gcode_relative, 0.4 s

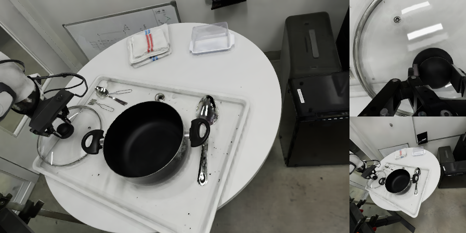R 433 245 69, -2 12 -99, -100 0 2, 46. Camera 358 -449 615, 38 48 -79, 48 -83 -27

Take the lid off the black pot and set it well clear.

G91 G1 X1.5 Y1.3 Z-1.2 A0.2 B-0.1 C0.2 S11.8
